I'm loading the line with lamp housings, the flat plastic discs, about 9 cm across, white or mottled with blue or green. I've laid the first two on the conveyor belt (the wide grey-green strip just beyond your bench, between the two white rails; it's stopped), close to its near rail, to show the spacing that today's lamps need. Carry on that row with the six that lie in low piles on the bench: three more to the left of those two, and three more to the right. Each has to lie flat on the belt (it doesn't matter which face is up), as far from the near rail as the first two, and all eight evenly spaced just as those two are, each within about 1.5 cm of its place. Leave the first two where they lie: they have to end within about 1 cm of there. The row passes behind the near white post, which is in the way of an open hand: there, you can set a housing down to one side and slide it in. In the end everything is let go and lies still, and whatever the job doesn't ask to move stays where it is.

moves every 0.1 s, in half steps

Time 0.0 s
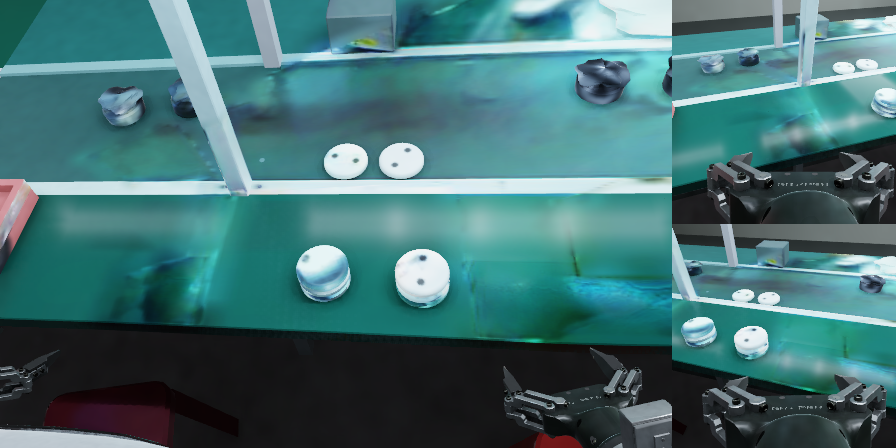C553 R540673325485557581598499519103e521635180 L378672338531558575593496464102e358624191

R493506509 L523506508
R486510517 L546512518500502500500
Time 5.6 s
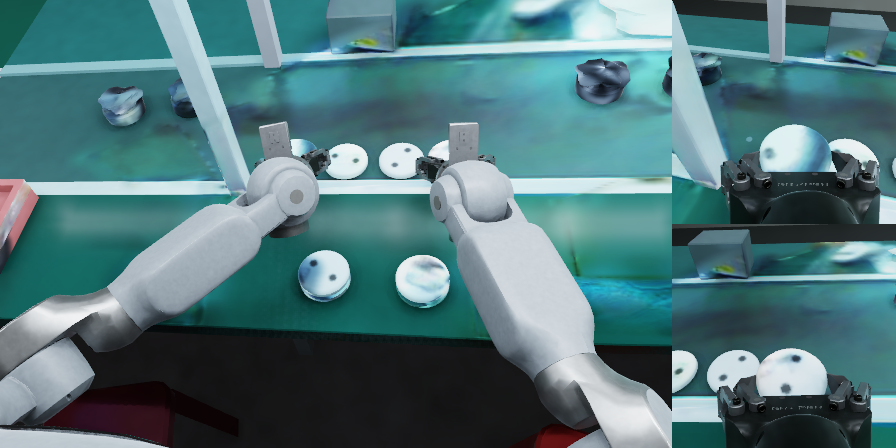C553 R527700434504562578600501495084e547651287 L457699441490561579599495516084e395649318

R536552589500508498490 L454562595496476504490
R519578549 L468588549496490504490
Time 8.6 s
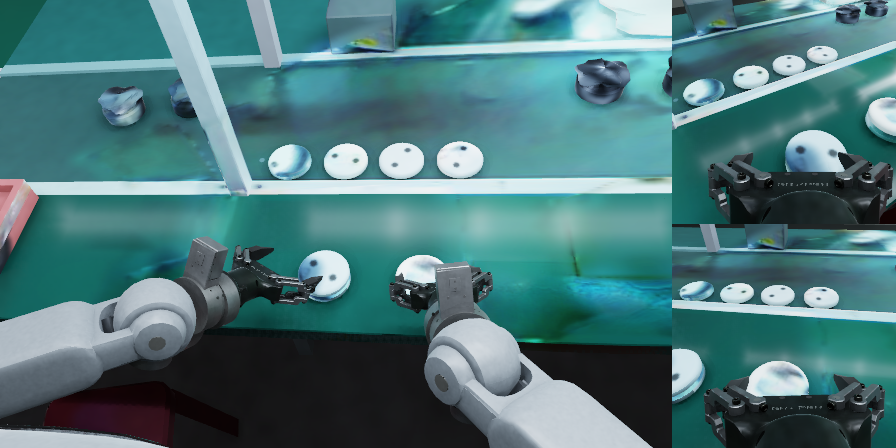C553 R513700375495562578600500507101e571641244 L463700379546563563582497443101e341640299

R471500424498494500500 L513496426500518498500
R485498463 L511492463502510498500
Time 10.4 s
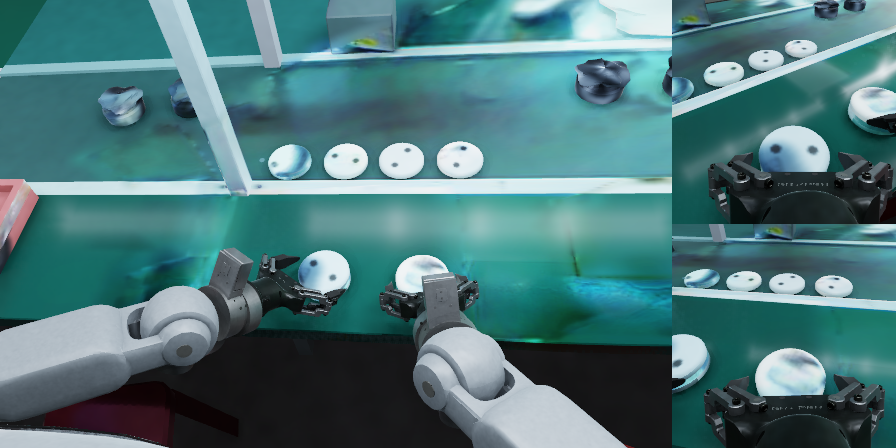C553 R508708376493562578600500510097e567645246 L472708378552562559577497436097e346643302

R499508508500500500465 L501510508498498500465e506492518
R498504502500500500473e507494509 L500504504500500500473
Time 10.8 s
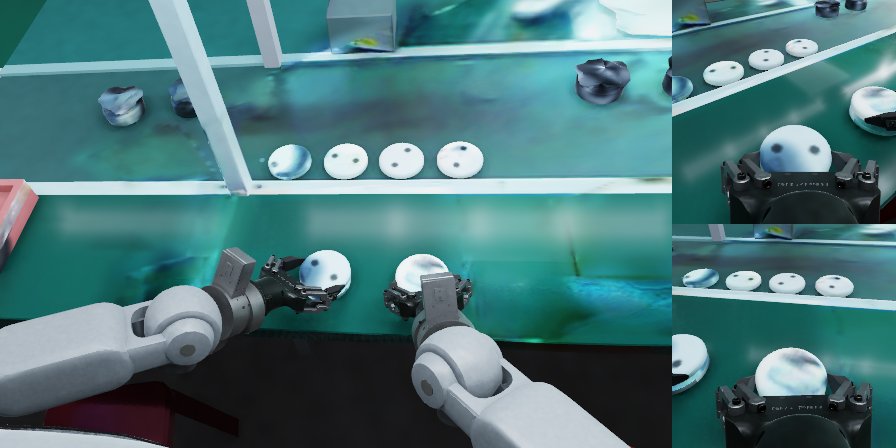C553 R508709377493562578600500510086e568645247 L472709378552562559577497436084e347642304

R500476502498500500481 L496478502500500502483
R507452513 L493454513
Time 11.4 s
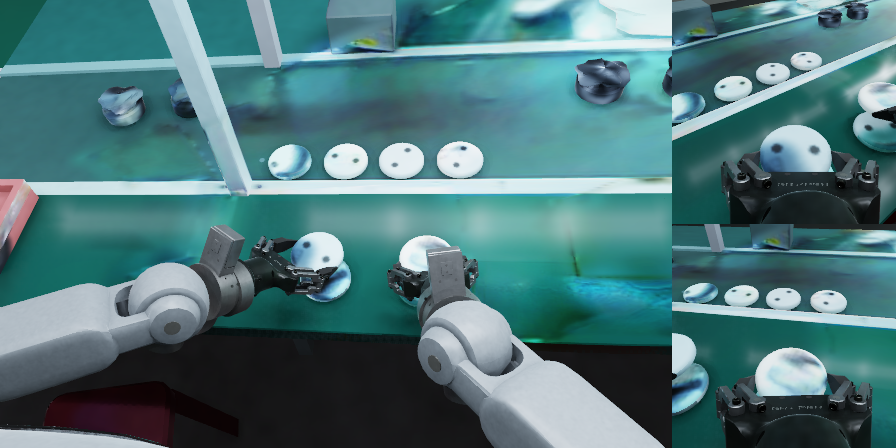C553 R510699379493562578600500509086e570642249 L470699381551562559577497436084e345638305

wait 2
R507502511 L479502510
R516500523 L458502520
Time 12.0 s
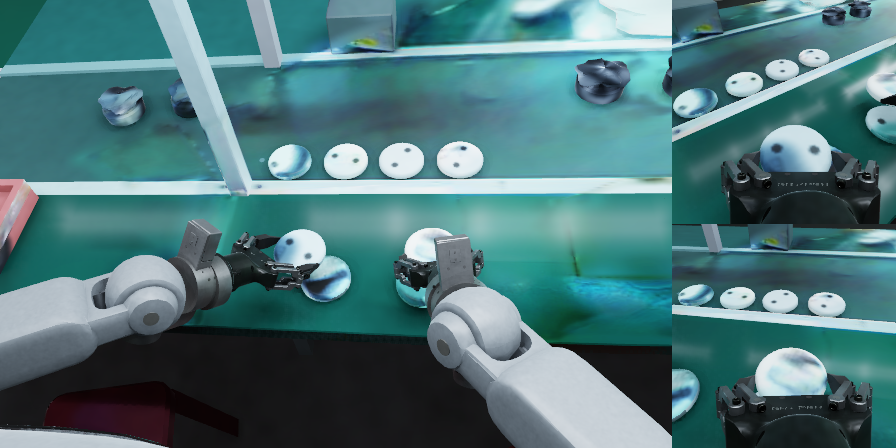C553 R512700383492563577599500510086e570642251 L463700384552562558576496435084e339634304

R563500577502508500490e504490546 L370498570
R564500582500506500490e505490554 L368498572502500500490
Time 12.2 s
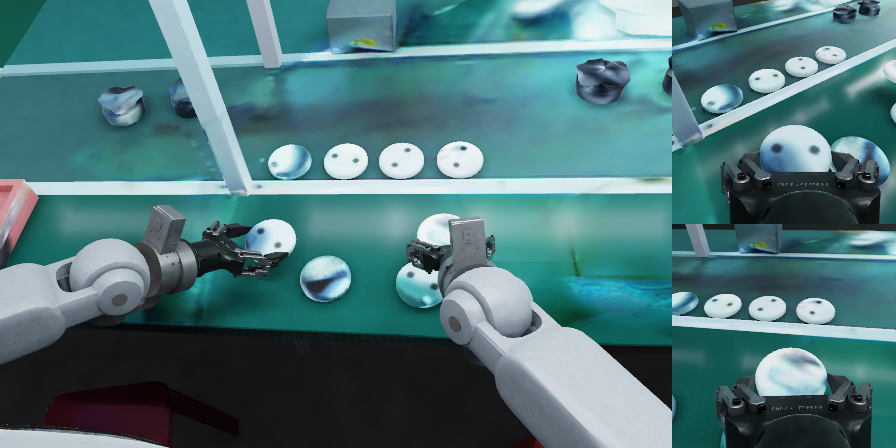C553 R519700392494562578600500507086e570642257 L447700391554562557575496434084e331626301

R570498588500506498490 L370500570502502500490
R570500586500508500490 L366502573
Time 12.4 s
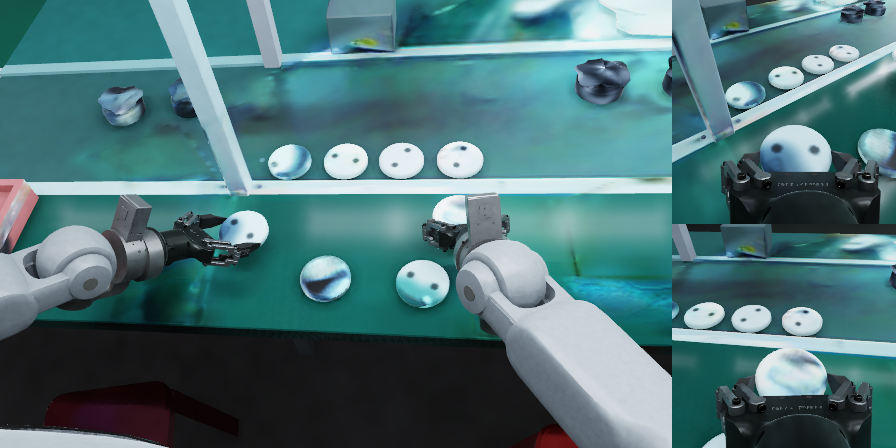C553 R526700401496563578600500505086e570641262 L435700397555562556574496433084e327621299

R566500584500508500490 L366500573502500502490
R568500584500510500490 L366500571500502502490e482484484
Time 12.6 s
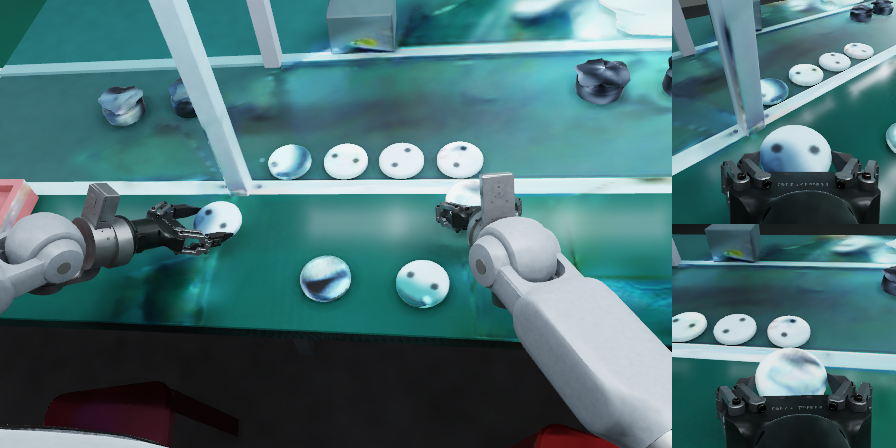C553 R532700409498562578600500503086e568641267 L423700403556562555573496431084e324618297

R568500586500508500490 L364500575e491494489
R566502584500508500490e492482567 L363502579500498502490
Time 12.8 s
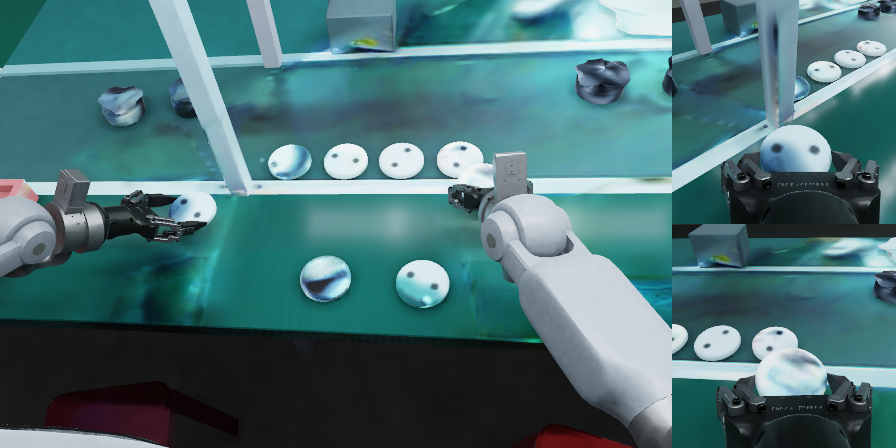C553 R539700418500562578600500500086e567641273 L411700410557562554572496430084e324618297

R570502584500508500490e490478569 L393504600
R568500584500506498490 L419500624502498502490
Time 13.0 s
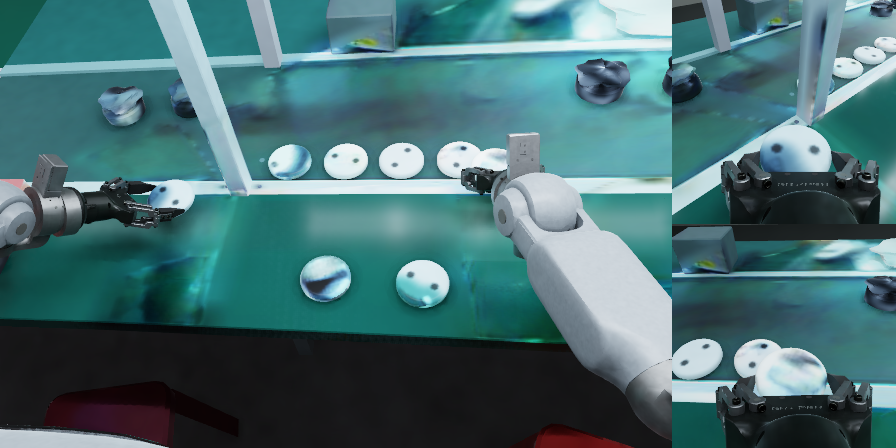C553 R545700426501562578600500498086e566639280 L402699420557562554571496430084e327618301

R568506582 L488500630
R563512579 L520504631500498502490
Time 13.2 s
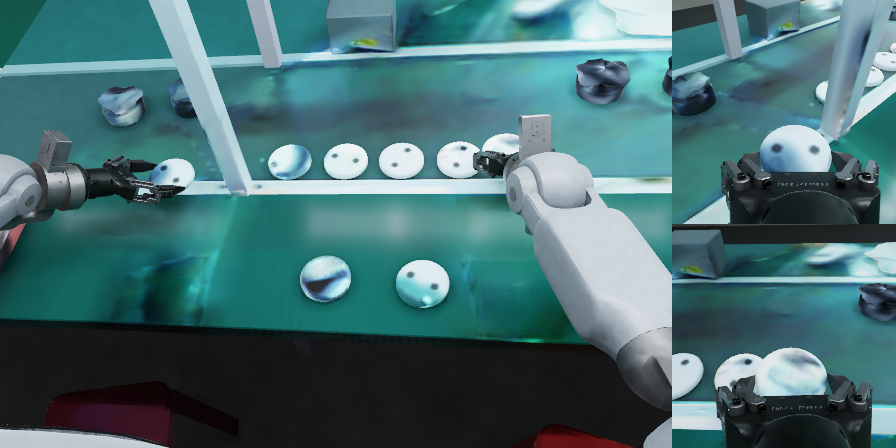C553 R551700434502562578600500498086e563637287 L402700433557562554571497430084e335621310

R551536558 L553514618e617536598
R540554539 L548526610e631528590
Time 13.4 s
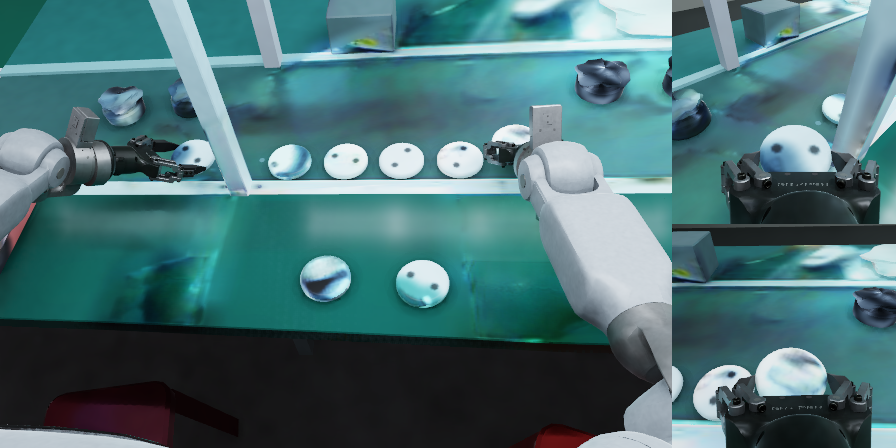C553 R555702439502562579600500497086e561636291 L409700441558562553569497428084e344623318

R522564516 L521554572
R513556507 L500568540
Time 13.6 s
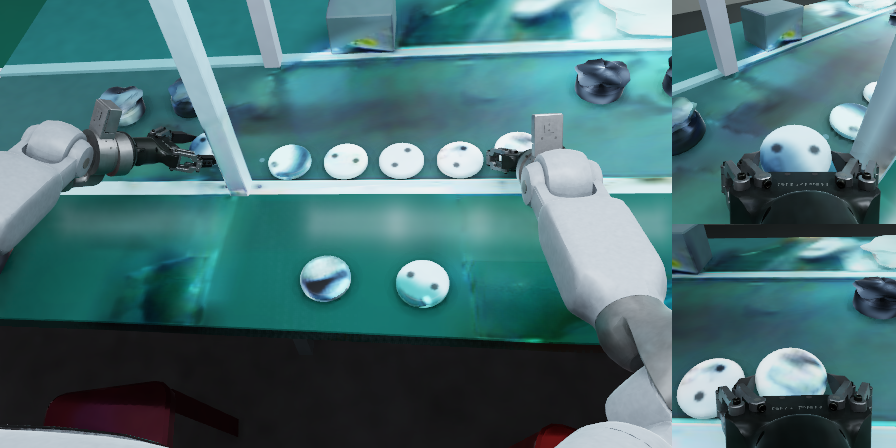C553 R557709441503562578600500497086e558637295 L415705450558561554570497429084e358626326

R504540502 L477572514498496502490
R500530500 L482552506
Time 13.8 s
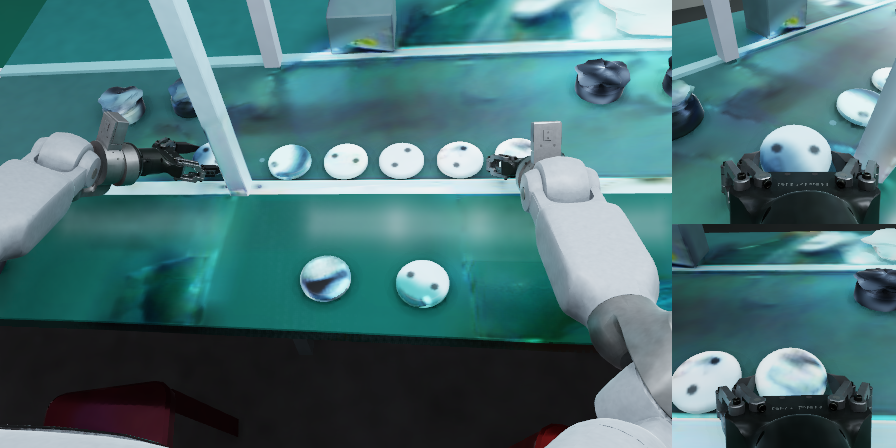C553 R557713441503562578600500497086e556637296 L414711451558561554570497429084e363627328

R500516500500502500514 L484526505498496502514
R500508500500502500511 L488512501498498502513
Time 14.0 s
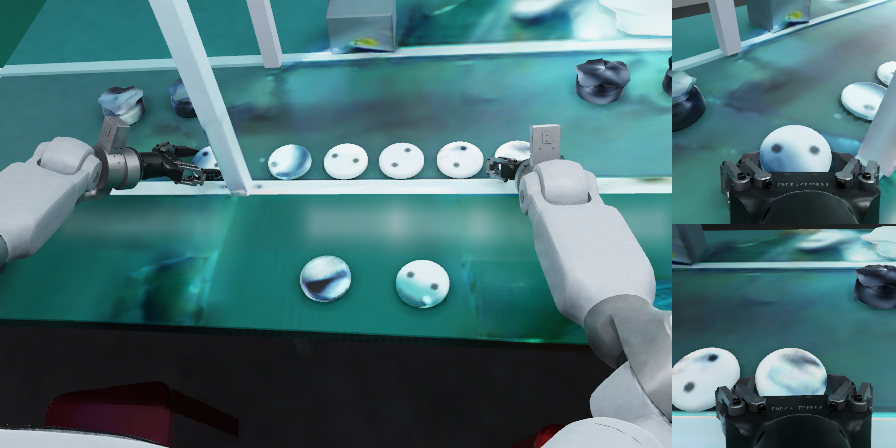C553 R557714441503562578600499496090e555638297 L412714451557562554571496430089e367628329

R498502500500500500509 L496502502500500502510
hold
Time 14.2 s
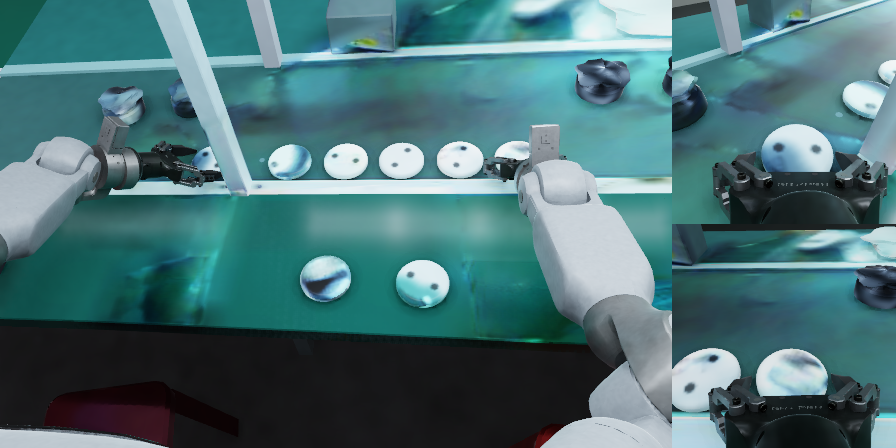C553 R557714441504562578600499496095e555638297 L412715451557562554571497430095e367628330

hold
hold
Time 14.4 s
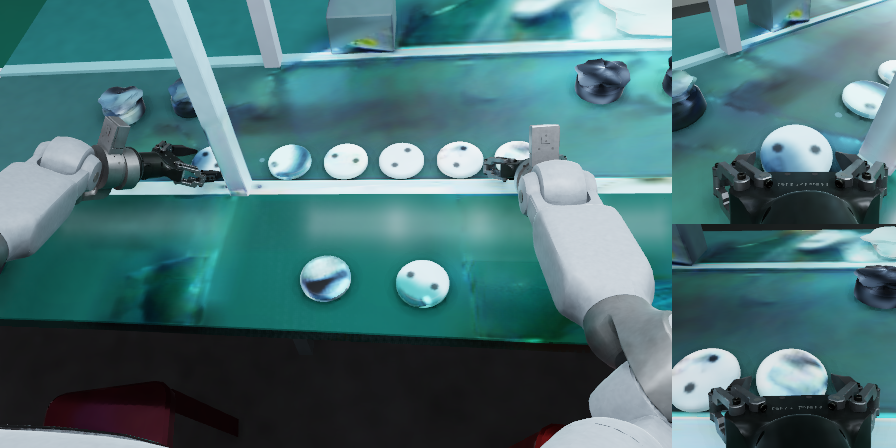C553 R557714441504562578600499496095e555638296 L412715451556562554571497430095e366627329

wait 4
R498484482 L493482495
R497466464 L489466491
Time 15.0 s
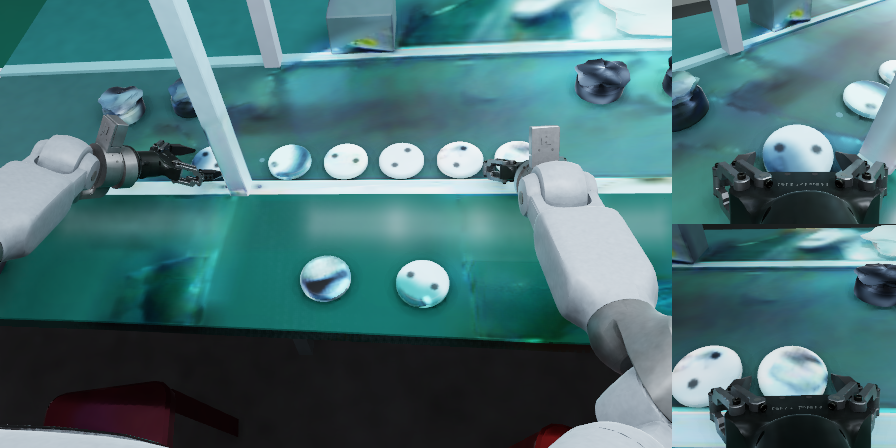C553 R557713439504563578600500496095e558638293 L410713451555563554571497430095e363627328

R486440431 L462456498500484498500
R469426404 L446456507502468496500
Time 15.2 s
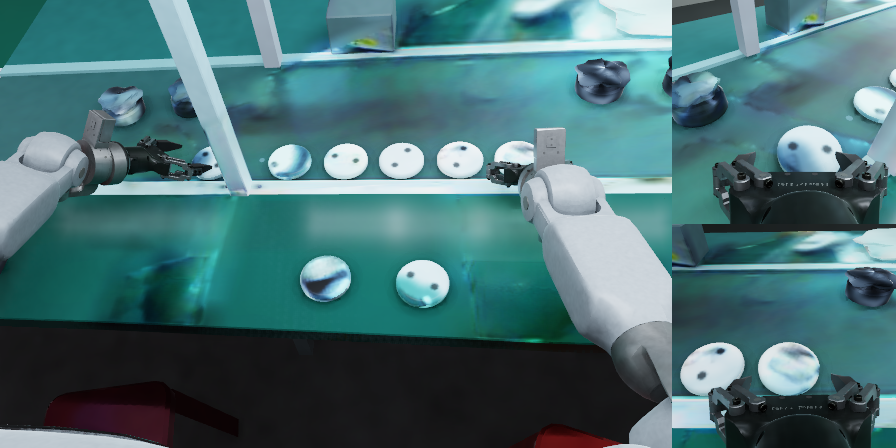C553 R557707431505563577600499495095e563638285 L404709452550563559578497437095e356627324

R438444389502496502506 L427472515502446498500
R417466385502494502506 L422486521502430498500
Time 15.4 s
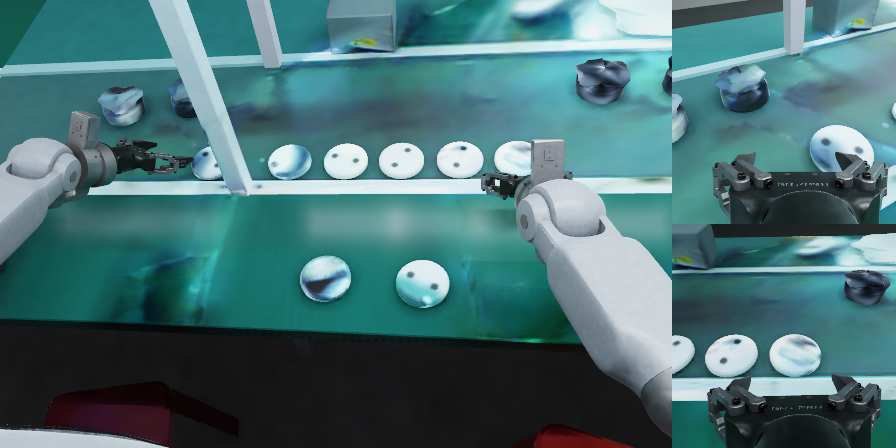C553 R551703420504563578600500495098e569638275 L393707456534563570591498458095e350630319

R403490380500494500505 L451506515500452496500
R403496382502494500500 L465520511500474498500
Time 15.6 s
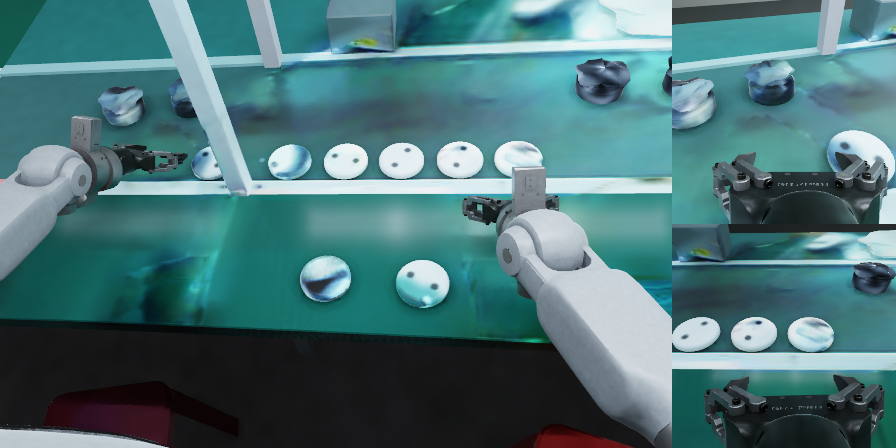C553 R542702408503563578600499496101e571638266 L389708458524562574596497471095e350633316

R399498385502494502500 L473534509500486500500e524522500
R403502384 L492546499
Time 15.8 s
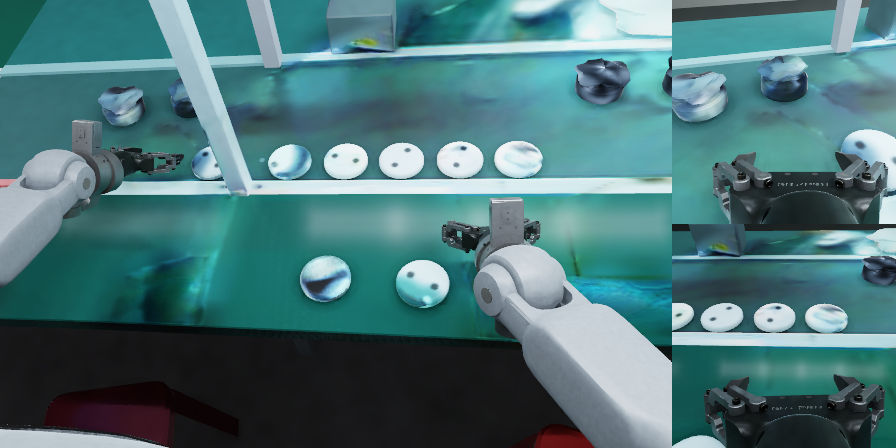C553 R533703396503562578600499497101e573638259 L387712458521562575597498475095e352635316

R403500384500494502500 L520532496
R403502382500494502500 L532510495
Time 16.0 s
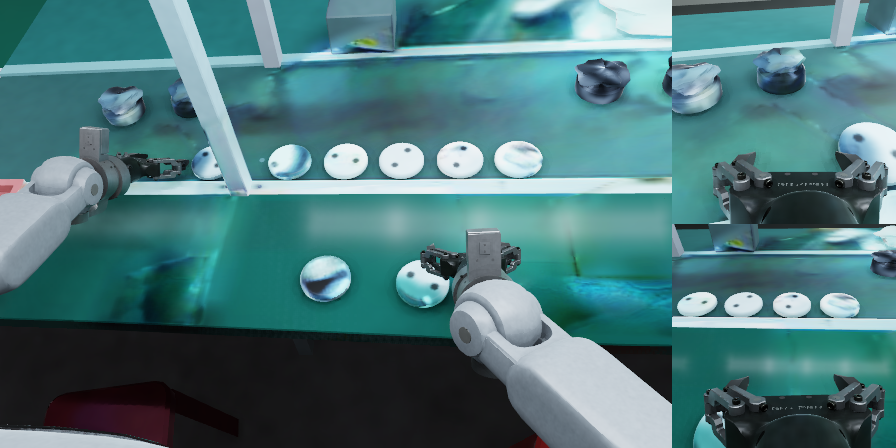C553 R524703385501562578600499499101e573638253 L389714458521562575597498475095e355636316

R412504390 L546500494
R414504397498496502500e485516445 L556498493
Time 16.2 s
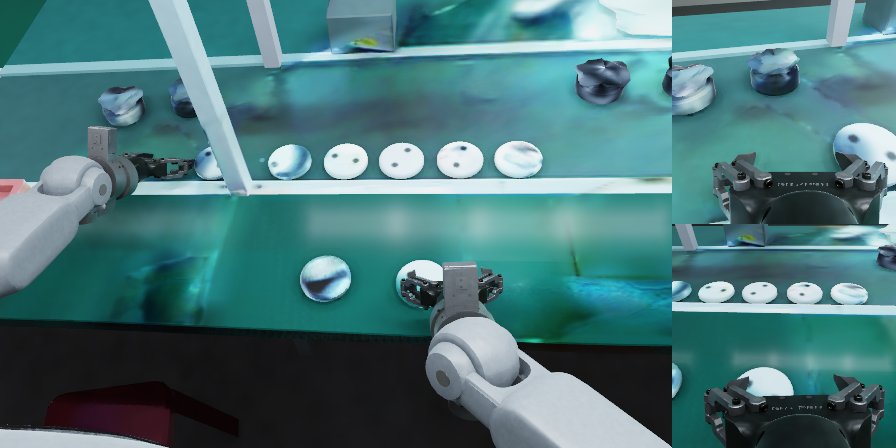C553 R516703374501562578600499500101e573639248 L393714458520562576597498476095e356637316

R435502424e484516455 L560500493
R453500444 L556500493
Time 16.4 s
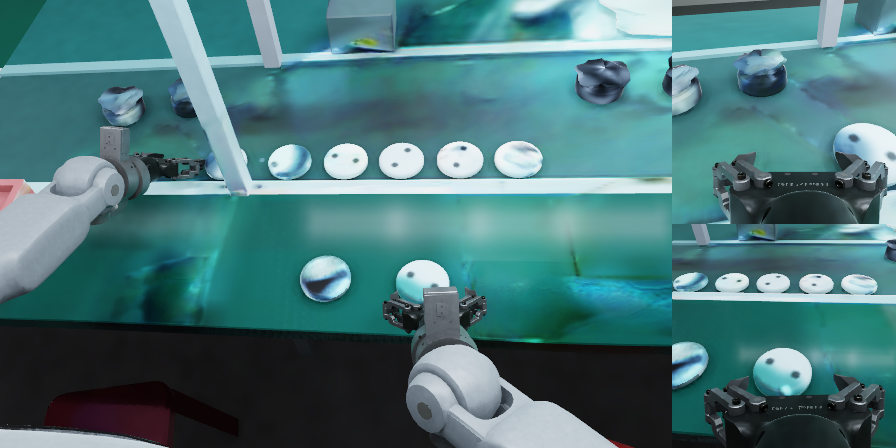C553 R510704367500563578600500501101e571640243 L399714457521562575597498475095e357638316

R478496474 L544500496
R489498489 L534500497
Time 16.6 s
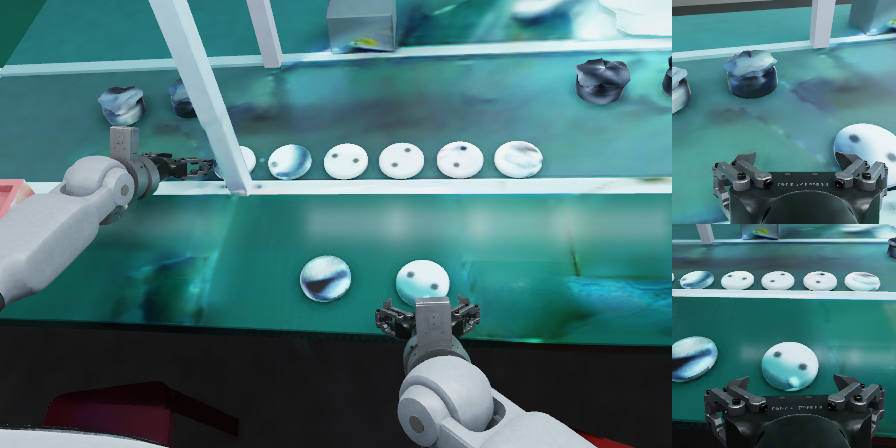C553 R508704365499563578600500501101e571641242 L402714457521562575597498475095e358639317

L518500496
L508500497
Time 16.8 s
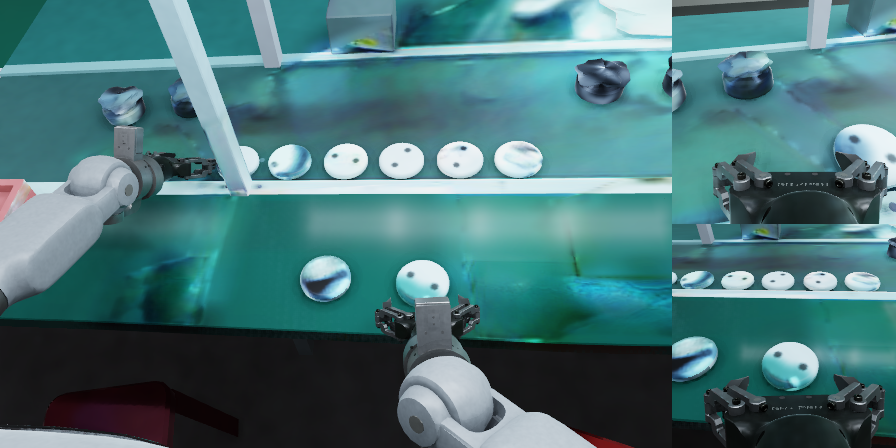C553 R508704365499563578600500501101e571641242 L404714457521562575597498475095e359639317

hold
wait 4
L493478485
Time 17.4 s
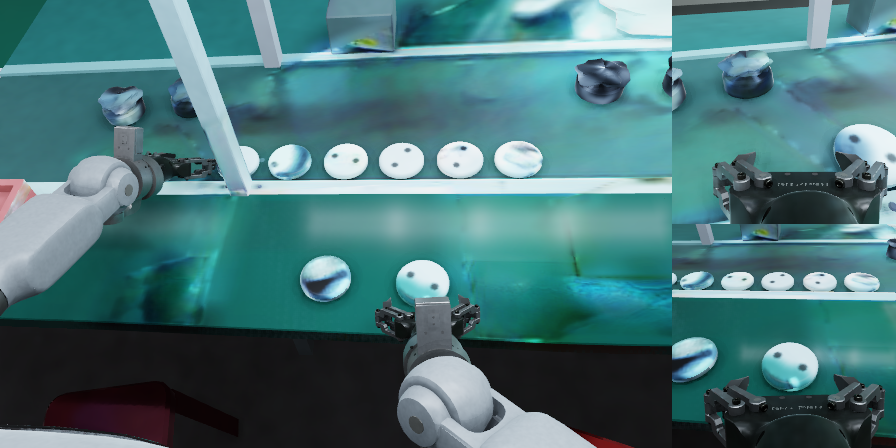C553 R508704365499563578600500501101e571641242 L404714456521563575597497475095e358639316

L485458471
L475430442
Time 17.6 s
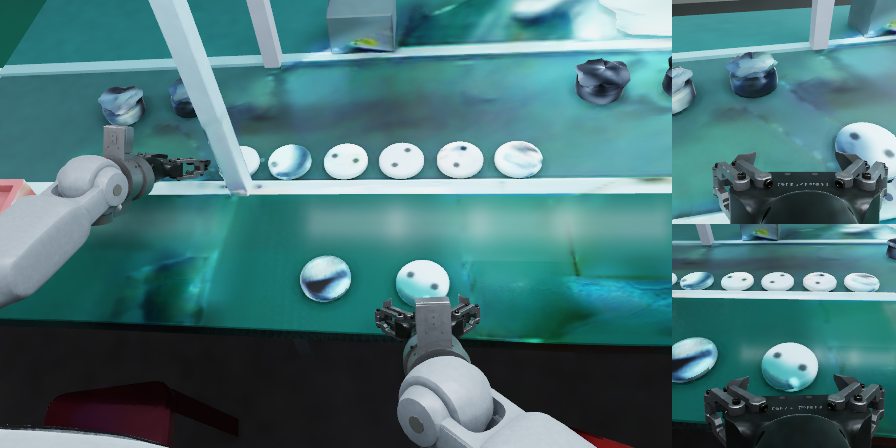C553 R508703365499563578600500501101e571641242 L401711454521563575597497476095e354639314

L478414414
L485430385502510500506
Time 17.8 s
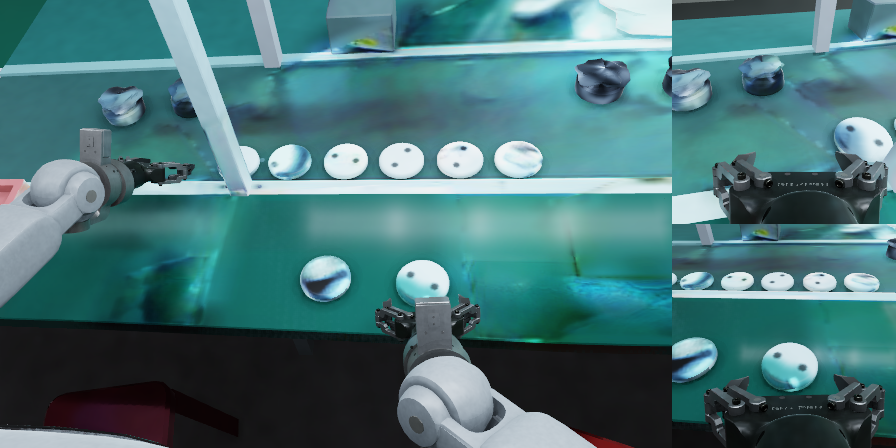C553 R508703365499563578600500501101e571641242 L396702442521563575597497476096e342637303

L500450369504516498506
L523482357502518500505
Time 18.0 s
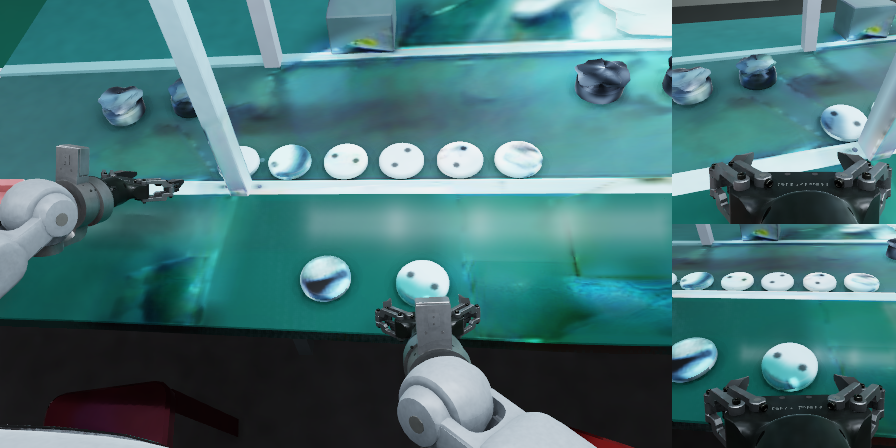C553 R508703365499563578600500501101e571641242 L395699429524563574596497471100e332634294

L545492359502518500500
L589498377500520498500
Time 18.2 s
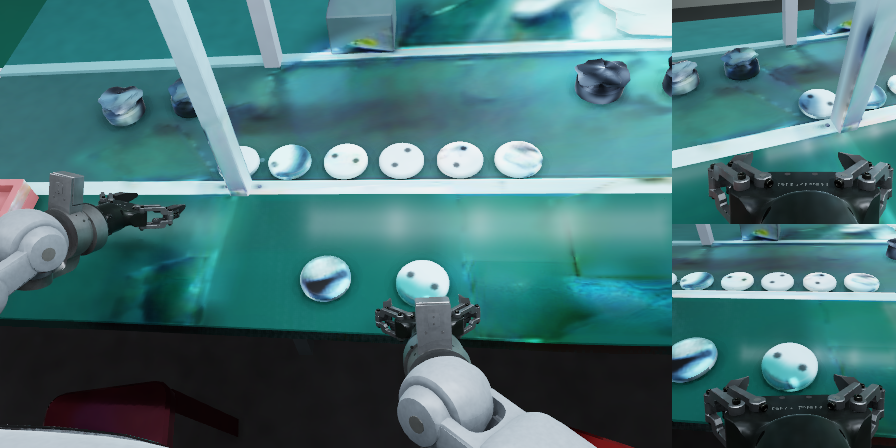C553 R508703365499563578600500501101e571641242 L400699415529563573594497465101e327631286

L609502398500522498500
L628502410502522498500
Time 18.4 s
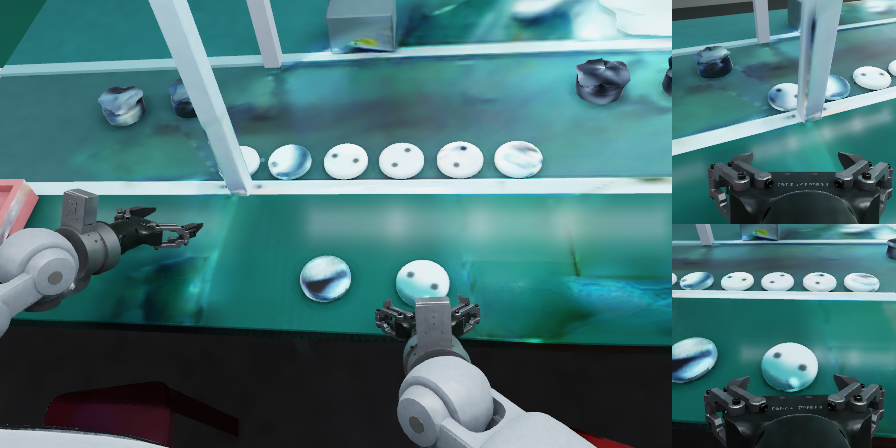C553 R508703365499563578600500501101e571641242 L411699405534562570591497458101e326632284

L627510414500522500500
L631508416500522500500
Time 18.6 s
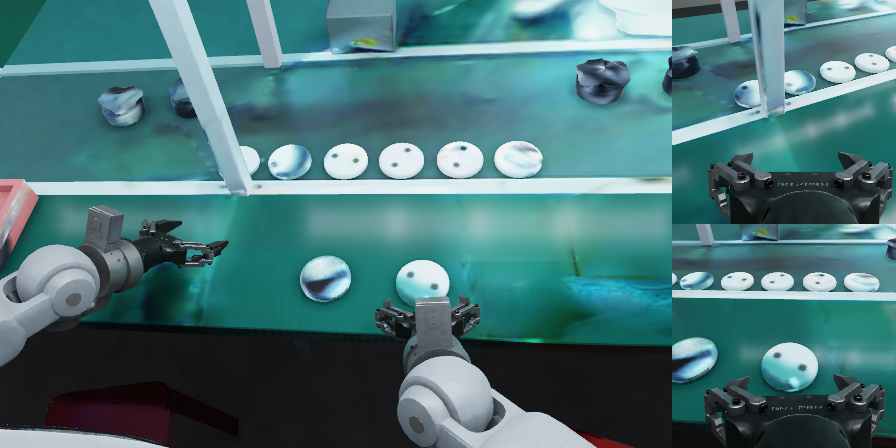C553 R508703365499563578600500501101e571641242 L424701397539562568588497452101e328634284

L625508418500520500500
L627508416500520498500
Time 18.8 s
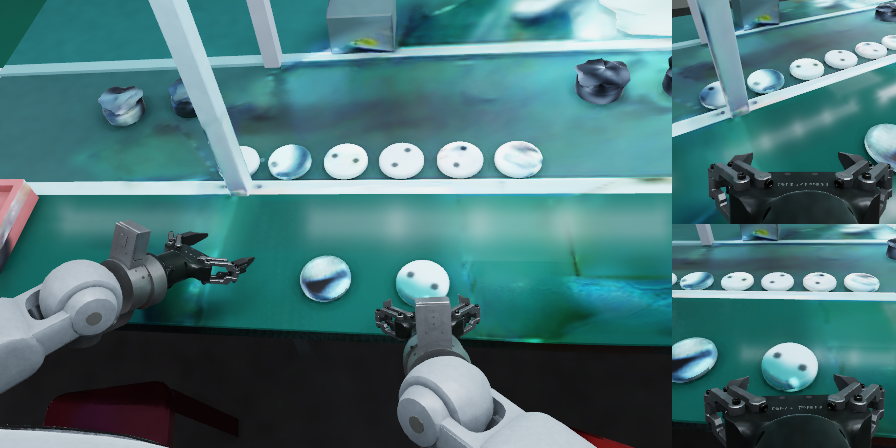C553 R508703365499563578600500501101e571641242 L437701388544562565584497446101e331638284

L627508416500520498500
L615510423500516500500
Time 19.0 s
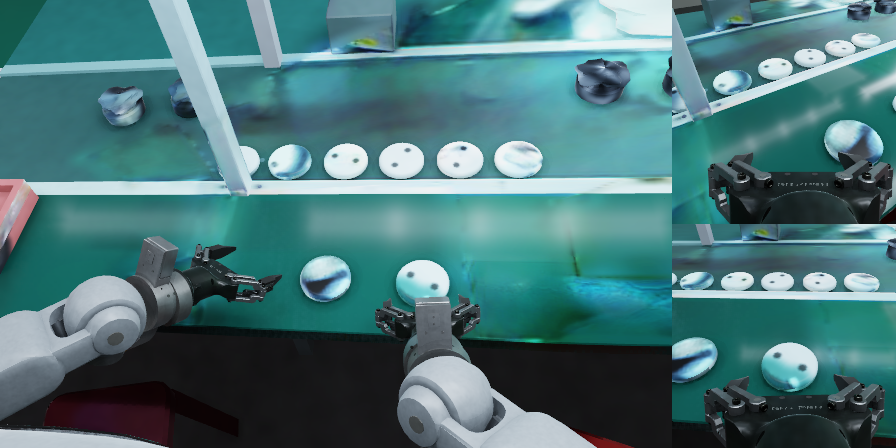C553 R508703365499563578600500501101e571641242 L446702382547562563581497442101e334641284

L608508428500512500500
L581506446500508500500e530522519
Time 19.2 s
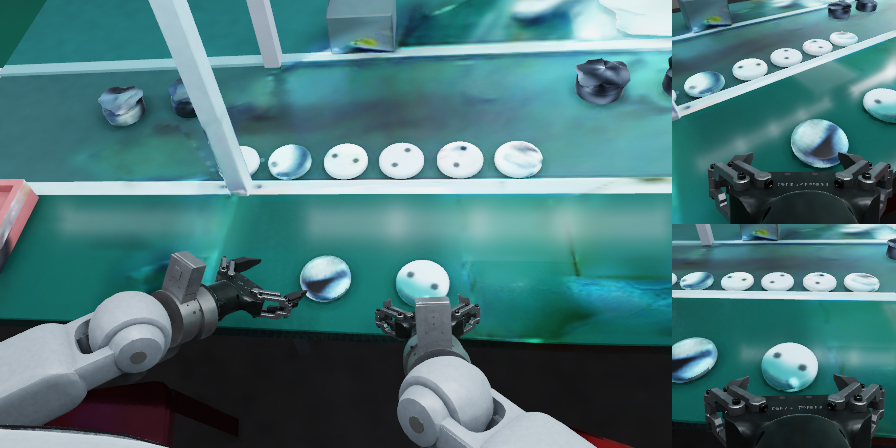C553 R508703365499563578600500501101e571641242 L459703373550562560578497438101e339645285

L560504458500506500500e520510522
L527500483
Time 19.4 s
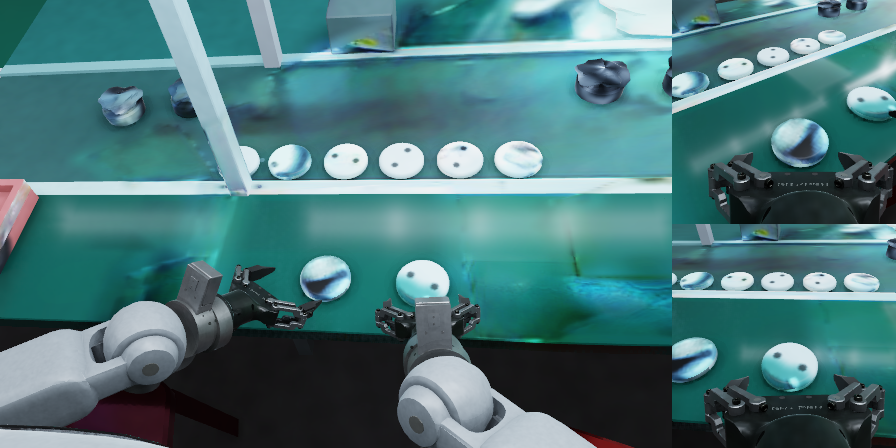C553 R508703365499563578600500501101e571641242 L463704371551562560578497437101e340646287

L511498493
hold
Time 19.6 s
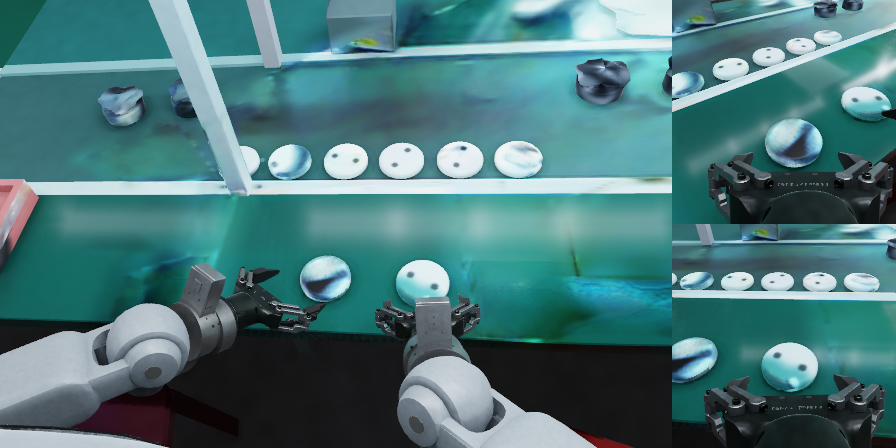C553 R508703365499563578600500501101e571641242 L464704369551562559577497436101e341646287

hold
hold
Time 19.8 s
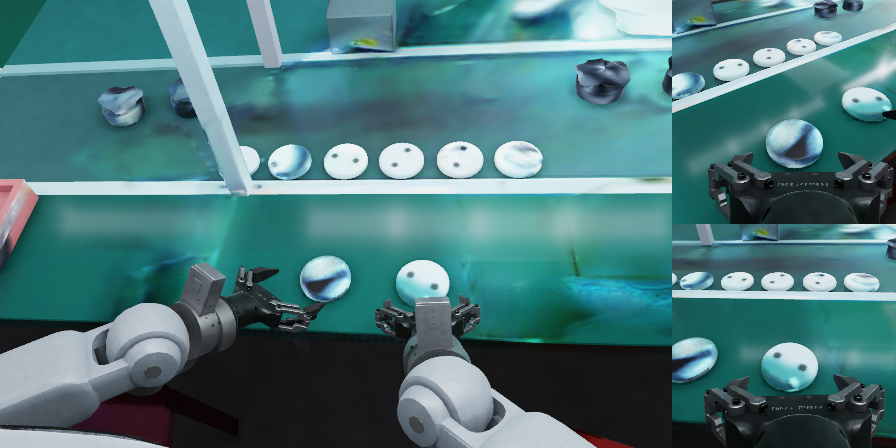C553 R508703365499563578600500501101e571641242 L464704370551562559577497436101e341646288

hold
R499512516 L511512511
R501524532 L520524522
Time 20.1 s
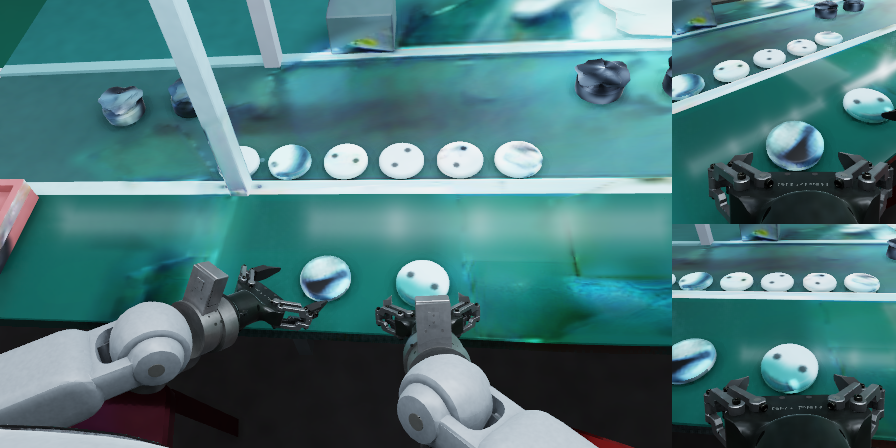C553 R508705367499562578600500501101e570642243 L466704371551562559577497436101e342647289

R500538544 L529538531
R500542548 L530546537e536508539
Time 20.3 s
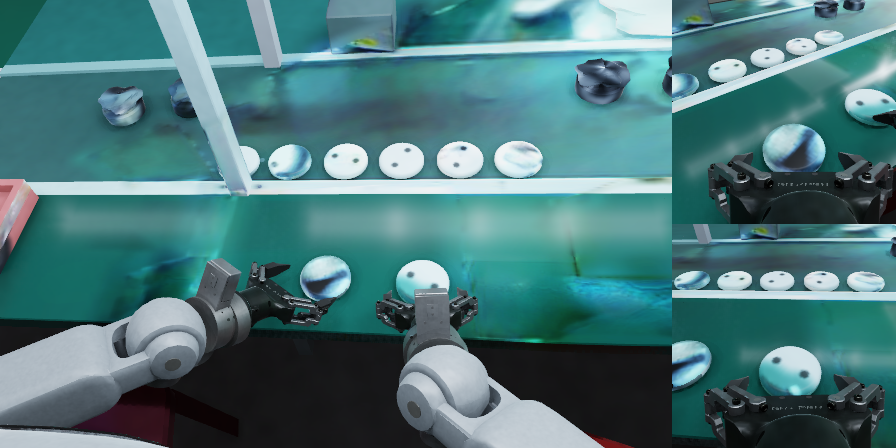C553 R508708371499562578600500501101e568644246 L469708374552562559577497436101e346649291

R500536540 L523538532e528500538
R501526530 L512530525
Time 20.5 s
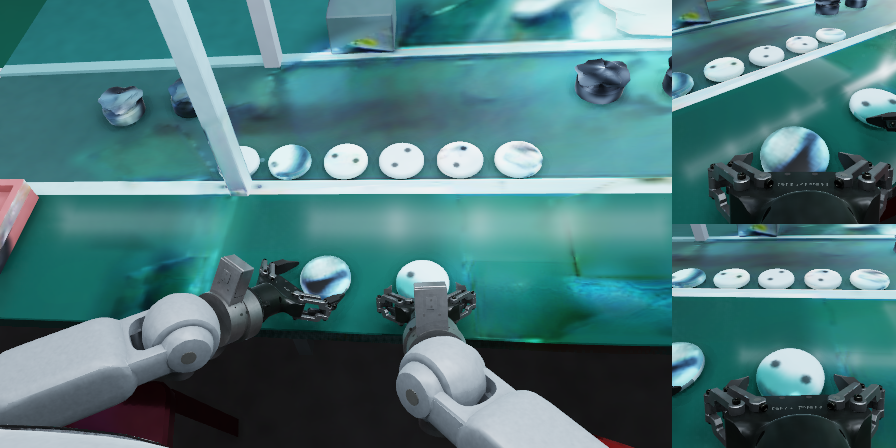C553 R508711375500562578600500500101e566646248 L471711377551562560577497436101e348649295

R499516516500498500465 L507518511498500500465
R499508508500498500465 L504510504498500500465
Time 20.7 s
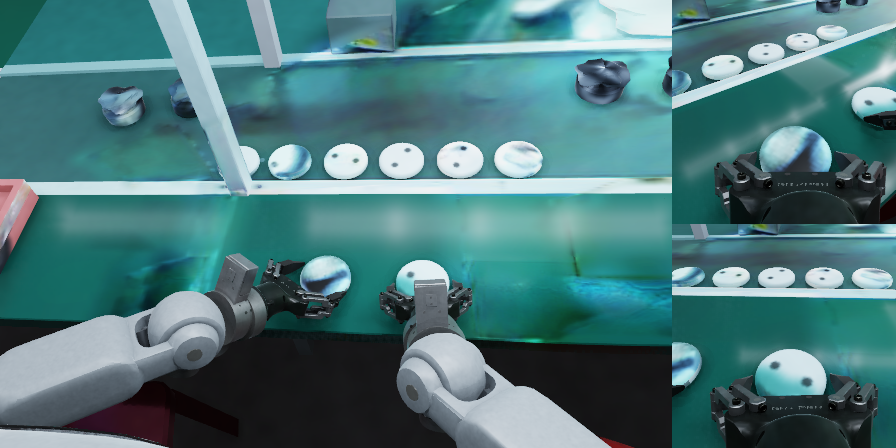C553 R508712376499562578600500501089e566647249 L472712378551562559577497436088e350649295

R498504502500500500473e494506499 L500504502500500500473
R498502500500500500481 L500504500500500500483e499492510
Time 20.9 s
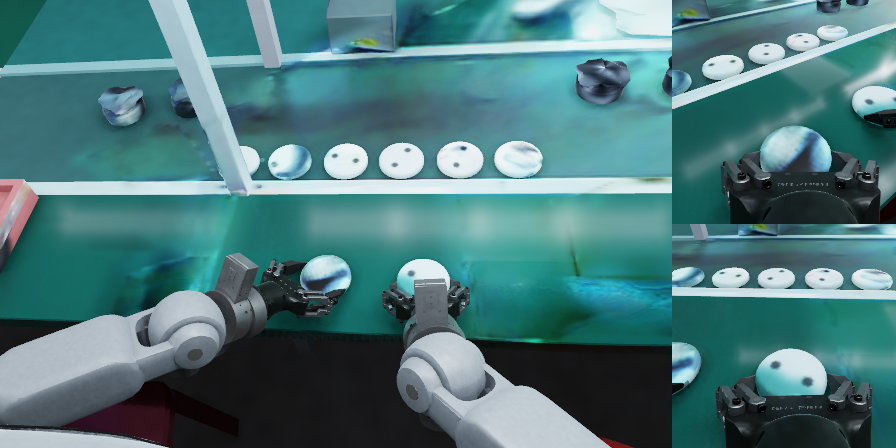C553 R508712377499562578600500501085e565647249 L472712379551562559577497436084e350649296

R498490500500500500481 L500492500500500500483e493488515
R500478502500500500481 L498480502498500500483
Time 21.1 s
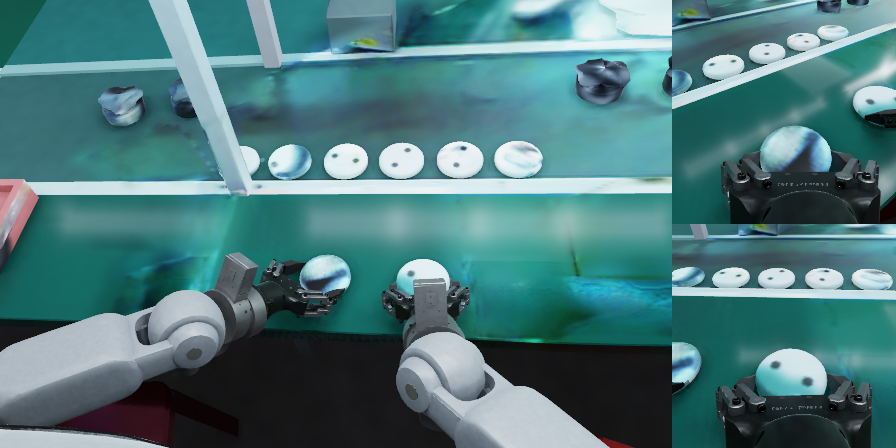C553 R508711377499562578600500501085e565647249 L472712378551562559577497436084e349648297

R509456509 L493454509
R516440517 L488436517
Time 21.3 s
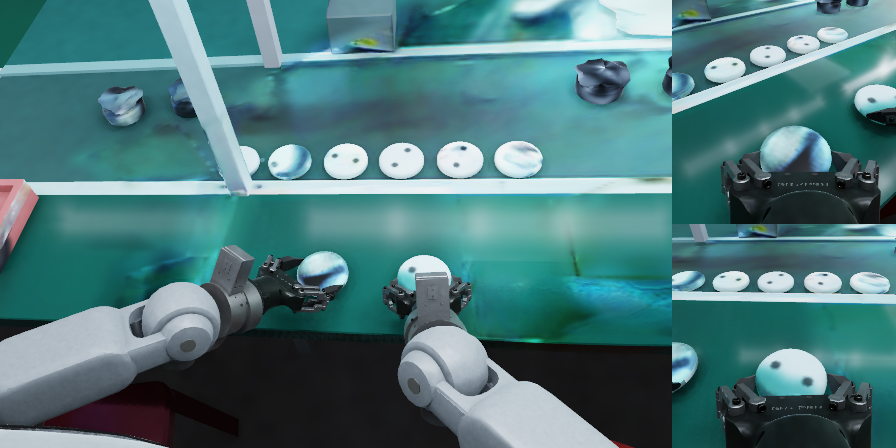C553 R509709377499563578600500501085e566646249 L471709379551563558577496436084e348647298

R513454515 L492452517
R503480508 L500480504e493488511
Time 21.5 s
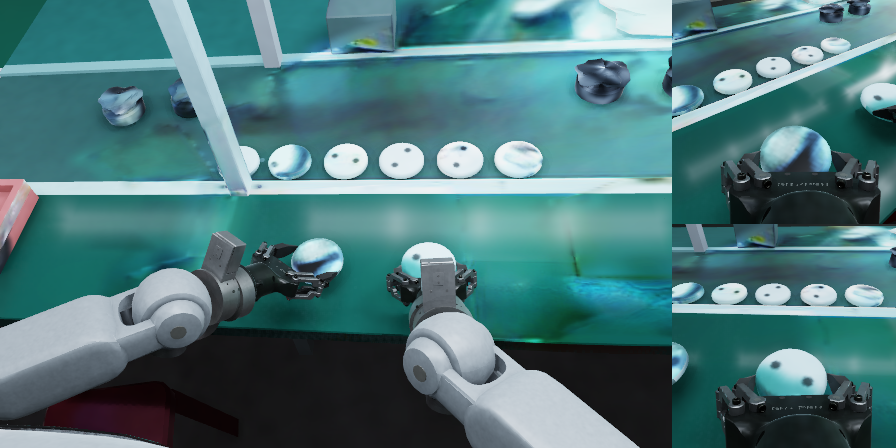C553 R511703379500562579600500501085e568645250 L470703381551562559577497436084e347645299

L502500496e497492508
hold
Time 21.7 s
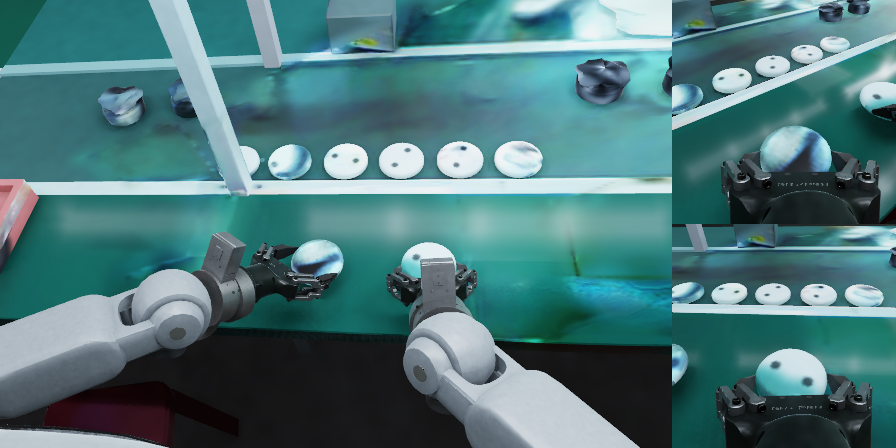C553 R511703379500562579600500501085e568645250 L470703381551562559577497436084e346644299

hold
hold
R515500513 L477498512500498500490
